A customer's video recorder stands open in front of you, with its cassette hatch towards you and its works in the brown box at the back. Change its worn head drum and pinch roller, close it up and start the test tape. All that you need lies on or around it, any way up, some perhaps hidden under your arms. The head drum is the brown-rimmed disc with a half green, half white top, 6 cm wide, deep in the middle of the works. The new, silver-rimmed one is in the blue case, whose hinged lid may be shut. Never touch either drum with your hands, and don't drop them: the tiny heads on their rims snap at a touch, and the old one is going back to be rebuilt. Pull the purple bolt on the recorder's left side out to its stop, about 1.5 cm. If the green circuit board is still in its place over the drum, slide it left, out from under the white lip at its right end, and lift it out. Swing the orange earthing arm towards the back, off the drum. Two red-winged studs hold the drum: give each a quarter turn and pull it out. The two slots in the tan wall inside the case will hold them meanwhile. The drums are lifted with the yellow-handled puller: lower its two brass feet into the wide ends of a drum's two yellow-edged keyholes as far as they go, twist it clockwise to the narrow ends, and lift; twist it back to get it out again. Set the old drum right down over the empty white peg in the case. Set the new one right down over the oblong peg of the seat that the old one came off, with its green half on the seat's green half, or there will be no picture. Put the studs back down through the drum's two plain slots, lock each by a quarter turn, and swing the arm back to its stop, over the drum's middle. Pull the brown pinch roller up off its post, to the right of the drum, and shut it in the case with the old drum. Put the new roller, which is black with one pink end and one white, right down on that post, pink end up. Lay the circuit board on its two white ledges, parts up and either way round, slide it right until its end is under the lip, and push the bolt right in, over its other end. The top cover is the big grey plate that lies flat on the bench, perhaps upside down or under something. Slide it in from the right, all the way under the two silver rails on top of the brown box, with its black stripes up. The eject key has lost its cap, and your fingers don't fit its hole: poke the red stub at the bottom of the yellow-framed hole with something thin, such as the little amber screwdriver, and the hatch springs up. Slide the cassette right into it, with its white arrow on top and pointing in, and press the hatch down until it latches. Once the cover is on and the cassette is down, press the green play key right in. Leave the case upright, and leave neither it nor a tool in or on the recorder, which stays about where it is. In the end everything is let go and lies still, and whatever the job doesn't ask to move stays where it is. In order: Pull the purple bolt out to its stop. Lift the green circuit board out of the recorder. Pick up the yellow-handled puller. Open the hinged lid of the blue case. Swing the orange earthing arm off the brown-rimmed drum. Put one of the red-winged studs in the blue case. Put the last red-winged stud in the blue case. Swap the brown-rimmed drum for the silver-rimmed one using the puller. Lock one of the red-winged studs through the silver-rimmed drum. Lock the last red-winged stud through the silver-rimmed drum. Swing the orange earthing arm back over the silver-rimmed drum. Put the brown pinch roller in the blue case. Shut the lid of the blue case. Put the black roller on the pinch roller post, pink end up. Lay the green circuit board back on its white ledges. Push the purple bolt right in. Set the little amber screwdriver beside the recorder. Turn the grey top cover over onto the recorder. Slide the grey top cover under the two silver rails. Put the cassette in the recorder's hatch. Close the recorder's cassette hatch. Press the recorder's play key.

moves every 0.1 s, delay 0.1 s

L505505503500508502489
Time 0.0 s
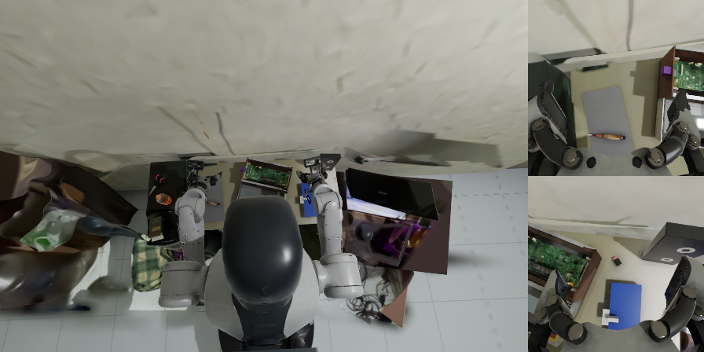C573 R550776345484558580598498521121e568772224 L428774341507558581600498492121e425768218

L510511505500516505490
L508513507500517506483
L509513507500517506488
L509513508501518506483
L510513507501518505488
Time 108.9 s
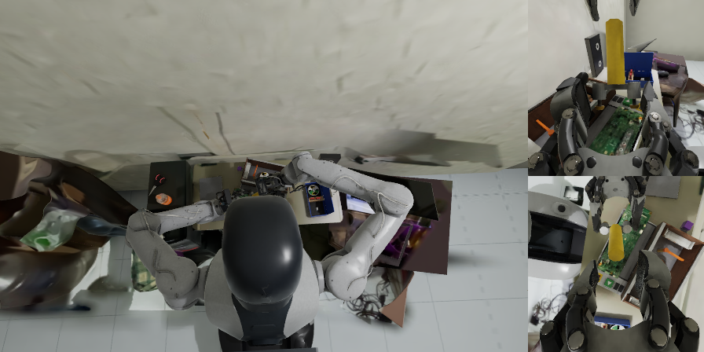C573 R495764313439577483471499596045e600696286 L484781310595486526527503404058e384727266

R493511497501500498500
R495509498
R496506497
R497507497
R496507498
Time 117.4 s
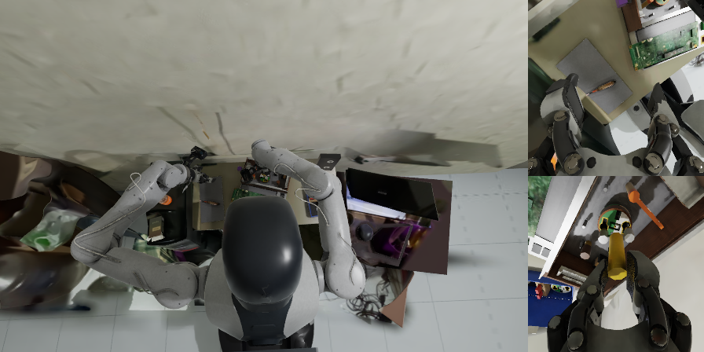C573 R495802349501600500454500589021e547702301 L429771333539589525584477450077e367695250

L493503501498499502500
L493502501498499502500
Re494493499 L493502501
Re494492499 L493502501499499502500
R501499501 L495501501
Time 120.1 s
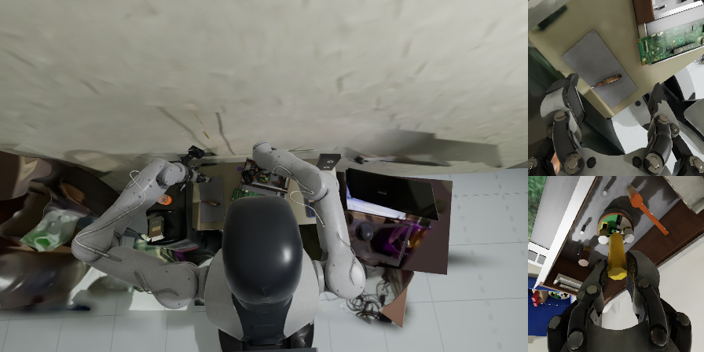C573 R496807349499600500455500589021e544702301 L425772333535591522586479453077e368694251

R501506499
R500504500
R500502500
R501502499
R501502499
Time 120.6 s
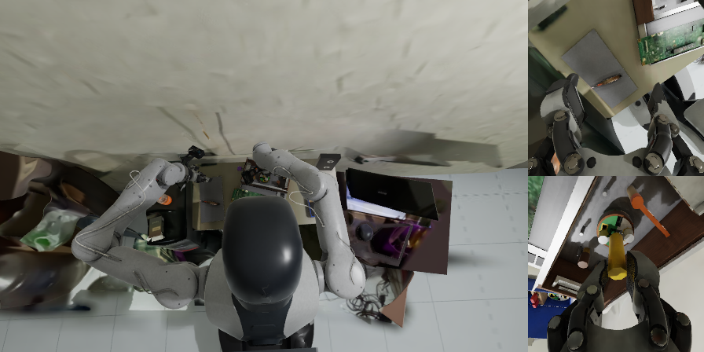C573 R496808349499600500455500589021e544703301 L425772333535591522586479453077e368694251

R501502499
R500502499
R500502499
R501502499
R501502499
R501502499
R500502499
R500502499
R501502499
R501500499499504500490
R501497499499508500490
R500497499500512500490
R500498500500516500490
R501498500500518500490
R501499501500518500490
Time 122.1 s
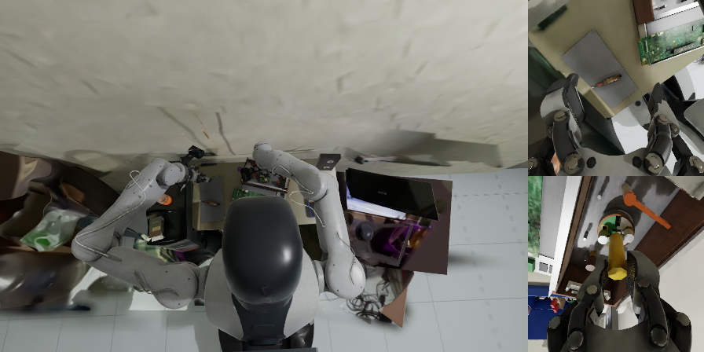C573 R496807348499600500474500597021e544703301 L425772333535591522586479453077e368694251

R500499500500517500490
R500499500500518500490
R501499500499518500490
R501500500499518500490
R500500500500518500490
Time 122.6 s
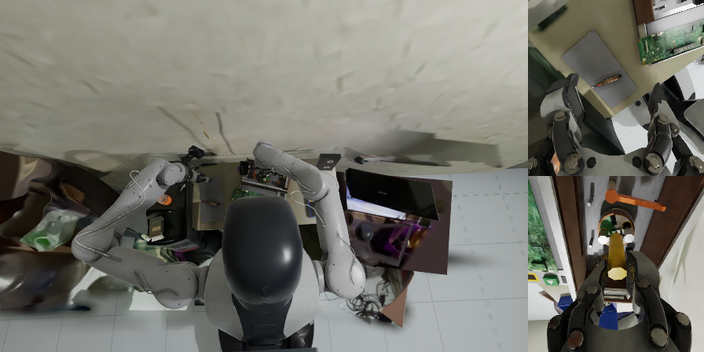C573 R496807349500600500508500600021e545704301 L425772333535591522586479453077e368694251

R500500500500518500490
R500500499499510501490e506506501
Re506505501
hold
hold
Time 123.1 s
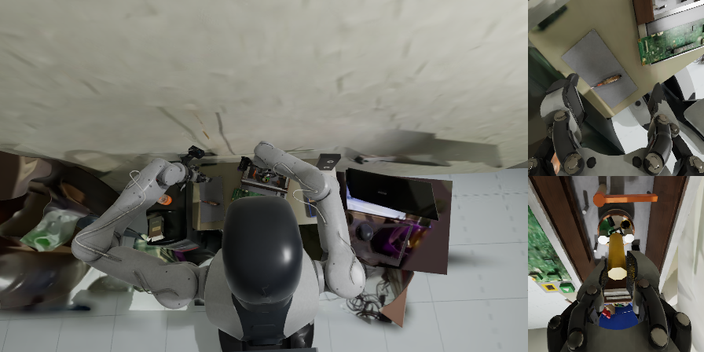C573 R496807349499600500526500596021e546705301 L425772333535591522586479453077e368694251

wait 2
R500493500
R500486500
R500473500
R500465500
R506454499
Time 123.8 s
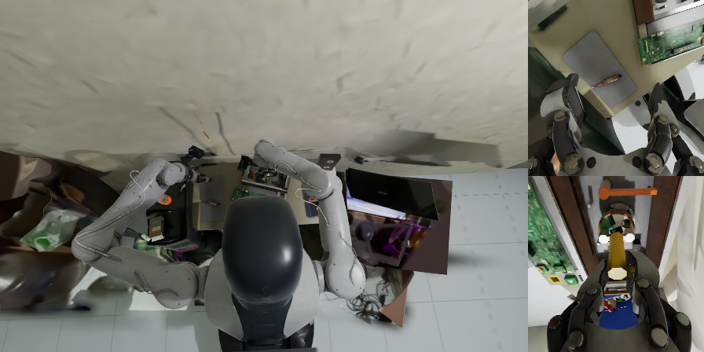C573 R496801348500600499526501596021e549701301 L425772333535591522586479453077e368694251

R513447495
R526451489e544468495
R535459483502499500490e553473492
R536478481
R533491483
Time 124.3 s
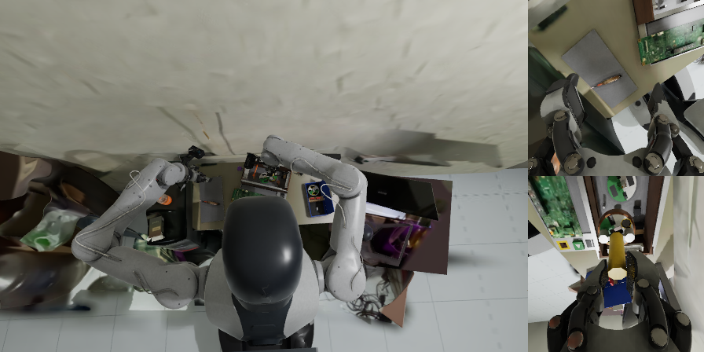C573 R507780341500600500525500597021e565687299 L425772333535591522586479453077e368694251

R533498482
R523498488
R522498489500499501490
R527498485
R533499482
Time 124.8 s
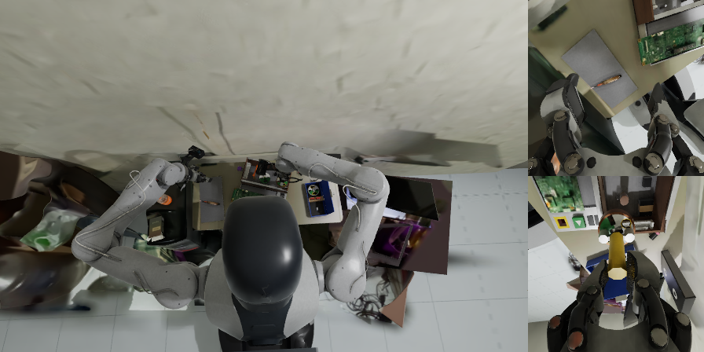C573 R520779333499600500524500597021e580683294 L425772333535591522586479453077e368694251

R522498489e526503489
R521498489e526506487
R525499484
R532500481501500500490
R522498488
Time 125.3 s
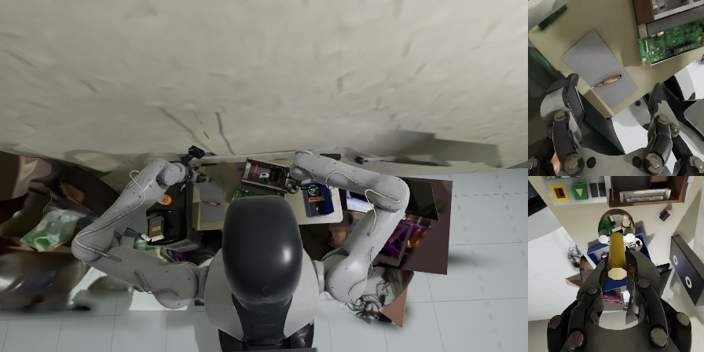C573 R534779325499600500523500597021e595683287 L425772333535591522586479453077e368694251

R521498488
R527498485500499501490
R532499481
R521499488
R521501488e521510479
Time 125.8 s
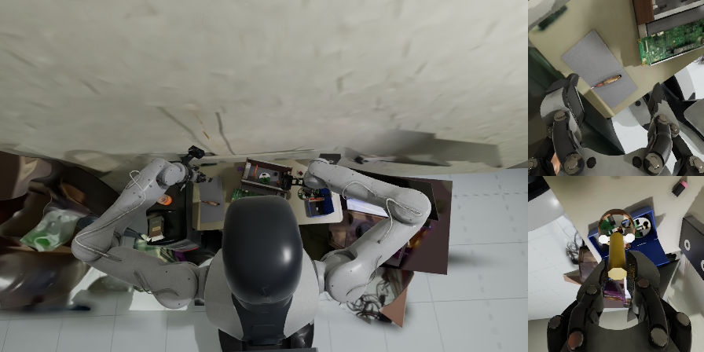C573 R547779317499600500522500597021e607684276 L425772333535591522586479453077e368694251

R527502485e526514472
R530504481
R520502487501500501490
R516511490
R517521489
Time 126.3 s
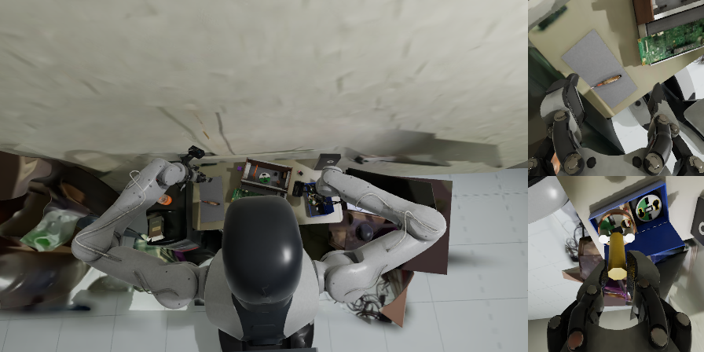C573 R558781311499600501522499598021e617690265 L425772333535591522586479453077e368694251

R518526486
R512518489
R507517493
R505518496
R505518496
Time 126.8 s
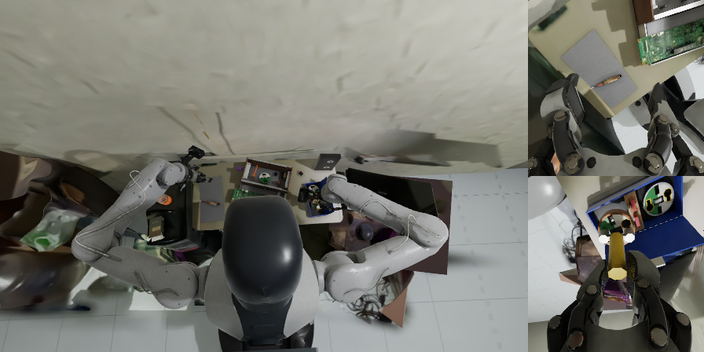C573 R565791307498600502521499598021e621695260 L425772333535591522586479453077e368694251

R504514497
R503511498
R503509499
R503508499
R502507499
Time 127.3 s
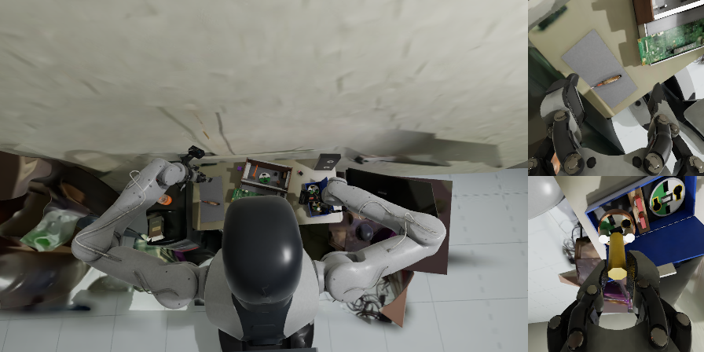C573 R566797305498600501522499598021e621696260 L425772333535591522586479453077e368694251

R502506499
R502506499
R502506500
R501504500
hold
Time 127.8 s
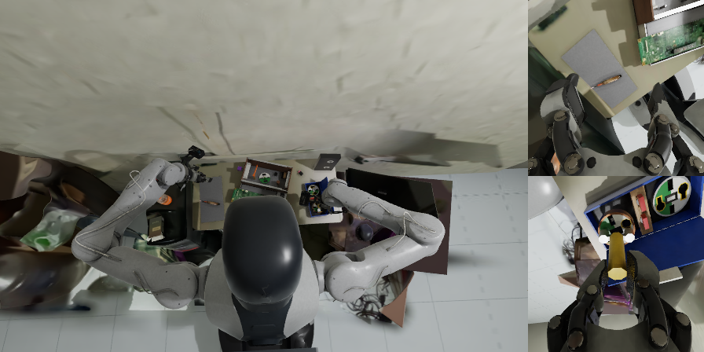C573 R567800305498600501522499598021e620697260 L425772333535591522586479453077e368694251

hold
hold
R500509501499499499490
R500517501498500499490
R501515499
R501513499
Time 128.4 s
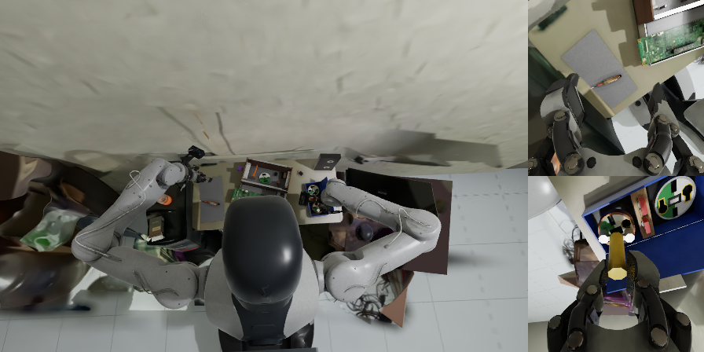C573 R567804305499600500522501598021e619698263 L425772333535591522586479453077e368694251

R500512500
R501511499
R500507499
R500506500
R500506500
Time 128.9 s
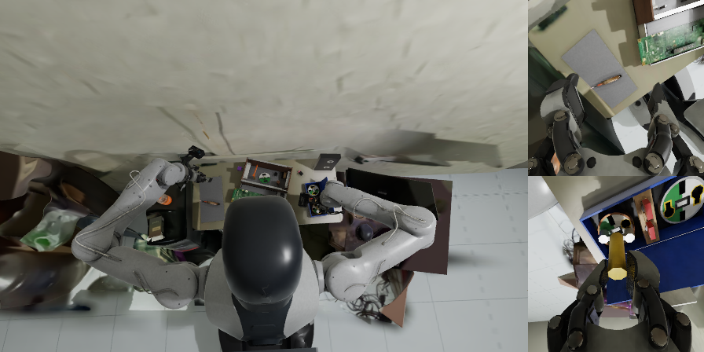C573 R567809305499600499522501598021e618699266 L425772333535591522586479453077e368694251

R500505500
R500505500
R500506500
R501505500
R501503500
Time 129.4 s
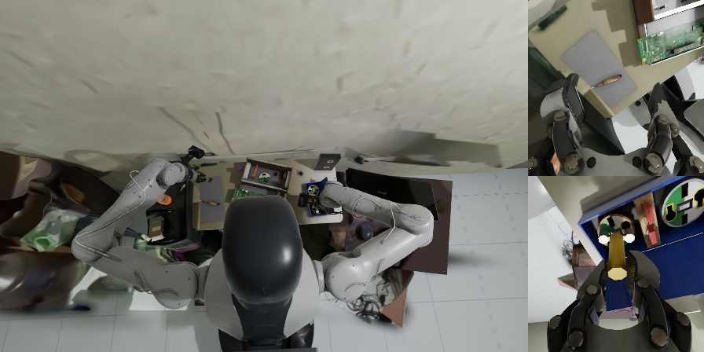C573 R567811305499600499522501598021e617699267 L425772333535591522586479453077e368694251

R502503499
R502503499
R502503499
R502503499
R502503499
R502503499
R502503499
R502503499
R502503499
R502503499
R502503499
R502503499
R502500499499498499490
R502496499499496499490
R502497499500489499490
R501498501500483500490
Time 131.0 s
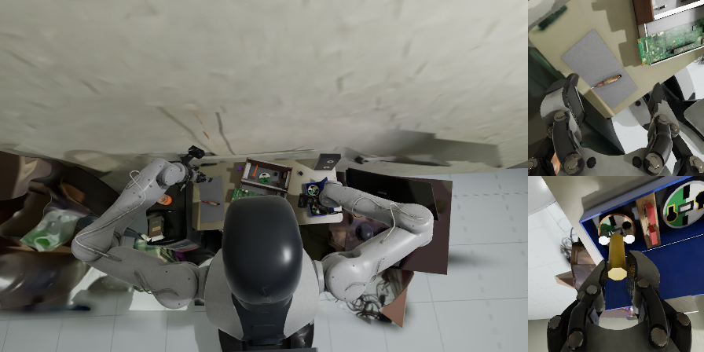C573 R567810305500600499516501599021e617699268 L425772333535591522586479453077e368694251

R500499500500482500490
R500499501500483500490
R499500499500482500490
R500500500500482500490
R500499500500482500490
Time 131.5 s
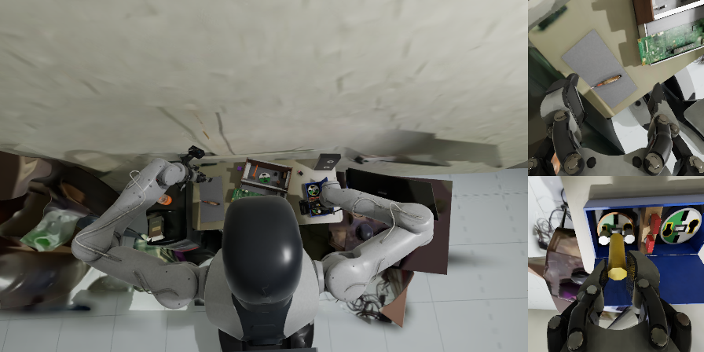C573 R567810305500600499483501599021e616698268 L425772333535591522586479453077e368694251

R500499501500482500490e502503498
R499499500500482500490e501502498
R499500499500483500490
R500500500500491500490
hold
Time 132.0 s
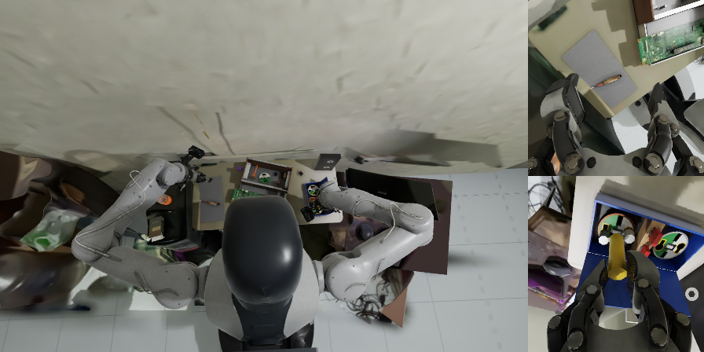C573 R567810305500600499453501589021e616698268 L425772333535591522586479453077e368694251

hold
hold
R501499500500497501490
R502500500499494502490
R502497500499497502490
R502494501
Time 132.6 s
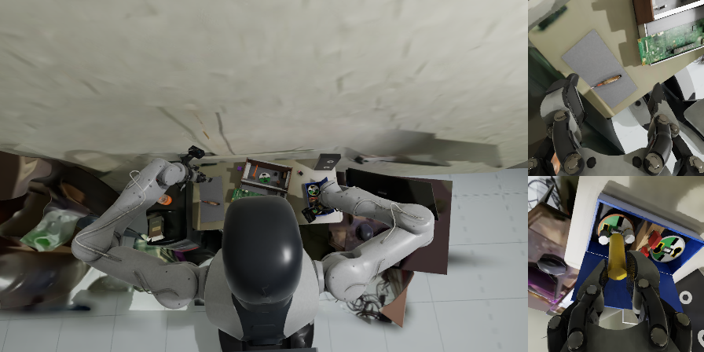C573 R567810305499600498448501586021e617698267 L425772333535591522586479453077e368694251

R501490501e498486501
R500487500e498483501
R500490501
R499496501
hold
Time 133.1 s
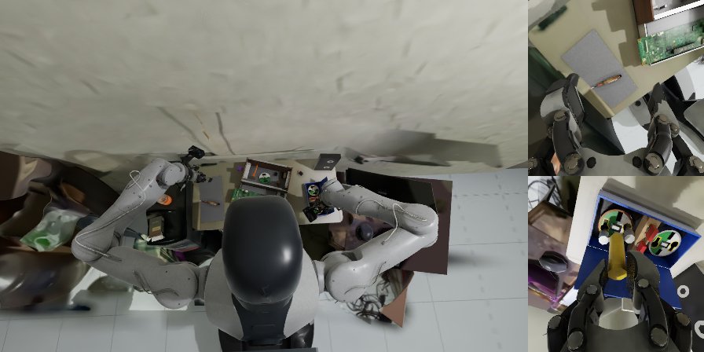C573 R567806305498600498448501586021e617694266 L425772333535591522586479453077e368694251

hold
R500479502
R499458506
R495467524502502501490
R494485536502503501490e482480522
R496495535e477480528
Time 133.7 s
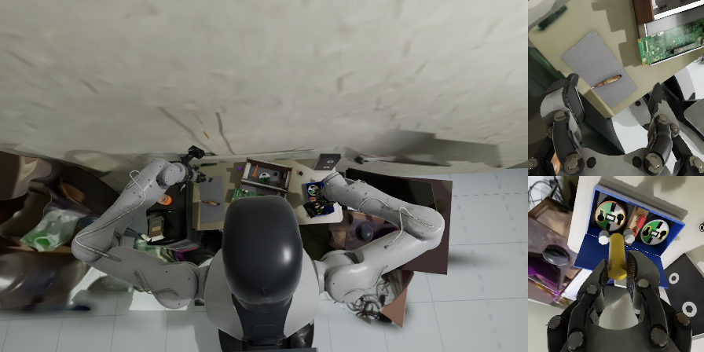C573 R566795310497600497450501587021e616690266 L425772333535591522586479453077e368694251

R498498535501502499490
R496502535500503500490
R495504531500503500490e475493525
R497503519e479490519
R500509510
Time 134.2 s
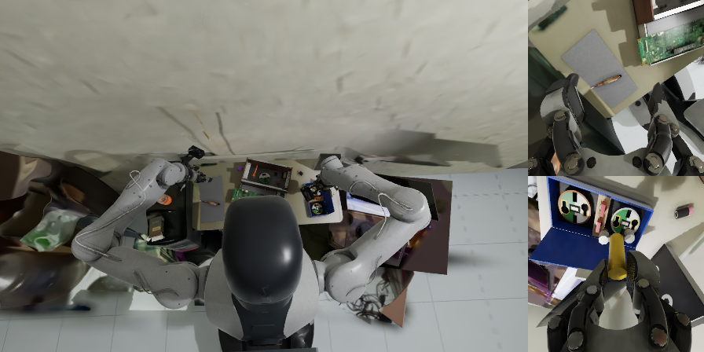C573 R564795326497600498454500589021e606684278 L425772333535591522586479453077e368694251

R500514507
R500516505
R499513504e486498512
R498510503e485495511
R501507503500501499490
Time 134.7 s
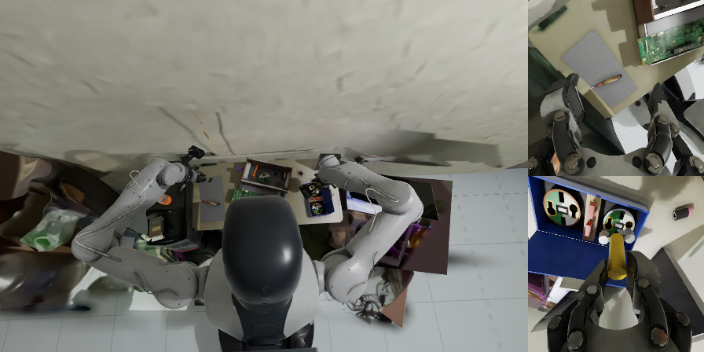C573 R564801329497600498454500589021e600684283 L425772333535591522586479453077e368694251

R500506503
R500507502
R499507502e489498508
R499507503e487497508
R501504502
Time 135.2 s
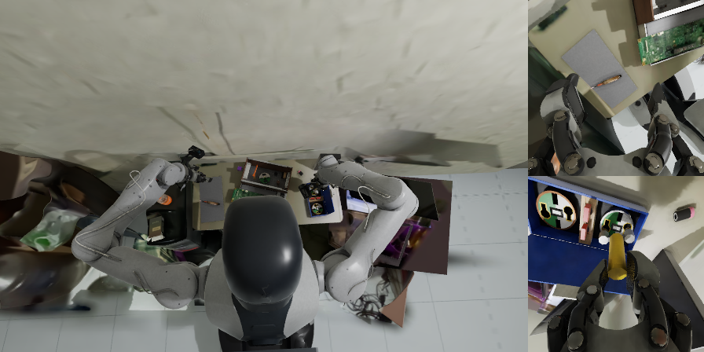C573 R564804330497600498455500589021e597684286 L425772333535591522586479453077e368694251

hold
hold
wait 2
R500504500
R500507500
R500508500
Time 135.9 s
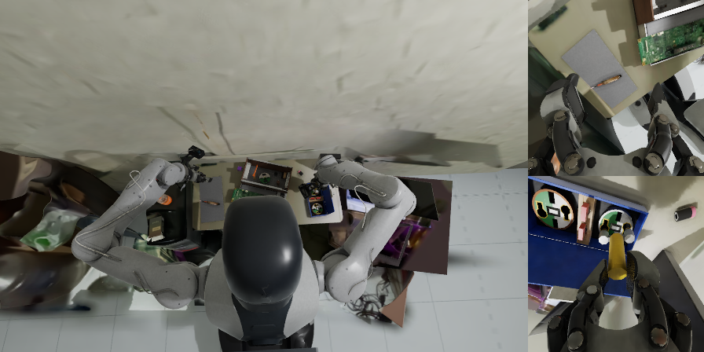C573 R564806331497600498455500589021e595684287 L425772333535591522586479453077e368694251

R500507500500499499490
R500506500e492499505
R500506501e492499505
R501506500
R500504500
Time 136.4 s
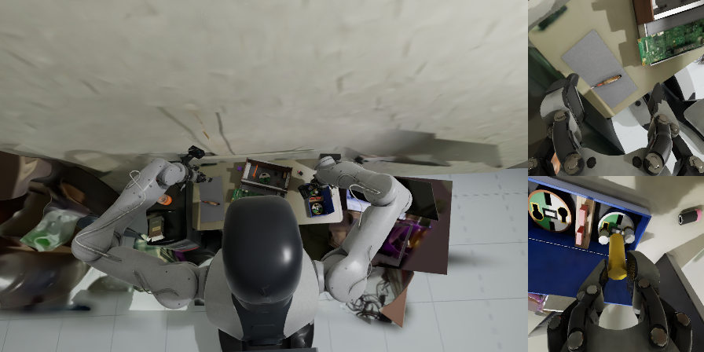C573 R564809331498600498455501589021e592685289 L425772333535591522586479453077e368694251

hold
hold
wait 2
R500502500
R500504500
R500505500
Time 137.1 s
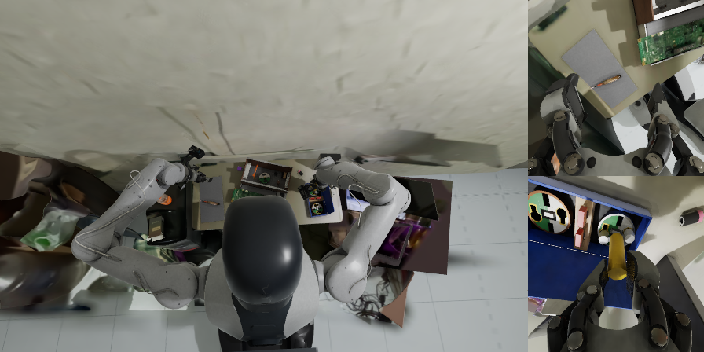C573 R564811331498600498455501589021e592686290 L425772333535591522586479453077e368694251

R500505500
R500504500
R500504499
R501504499
R501504499
R501504499
R501504499
R501504499
R501504499
R501504499
R501504499
R501504499
R501504499
R501504498
R501500498500503500490
R501497498500505500490
